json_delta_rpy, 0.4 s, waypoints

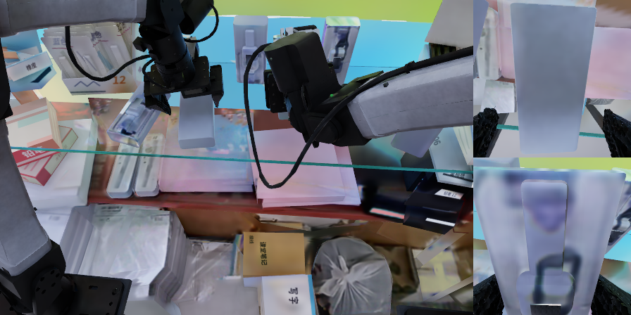R 397 -42 113, 88 7 -46, 12 -99 7, 67. L 358 151 71, 15 -6 -99, 18 -98 9, 94. Camera -81 -4 539, 56 10 -82, 10 -99 -5

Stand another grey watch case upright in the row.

{"right": {"position": {"x": 28.7, "y": 2.0, "z": 32.4}, "rotation": {"roll": 7.9, "pitch": -23.6, "yaw": -6.2}, "grip": 0.52}, "left": {"position": {"x": 0.1, "y": 0.1, "z": 0.2}}}
